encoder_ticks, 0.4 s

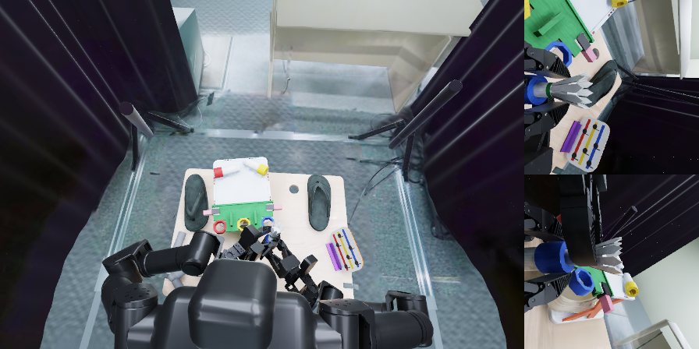R joints -20 -65 96 -126 -49 -43 -27, 284 -72 193, 78 60 -15, 46 -72 -53, 43. L joints -30 39 -63 -143 75 42 52, 301 -89 232, 55 -65 -53, -71 -69 11, 35. Camera 58 -46 1233, 44 1 -90, 5 -100 1
1817,1307,3145,615,1493,1554,1736,43,1708,2497,1335,418,2906,2527,2643,35

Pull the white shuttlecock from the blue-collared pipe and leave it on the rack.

1817,1307,3145,615,1493,1554,1736,0,1700,2490,1340,419,2921,2533,2653,0
